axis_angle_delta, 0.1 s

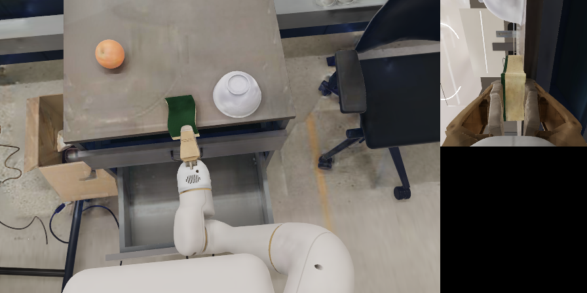R 484 -12 13, 100 3 1, 1 0 -100, 21. Camera 157 -63 929, 30 -3 -95, -9 -100 0

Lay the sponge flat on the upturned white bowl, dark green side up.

position: 0.0 0.1 -0.1; rotation: -0.98 0.14 0.16 0.5; gripper: 0.0
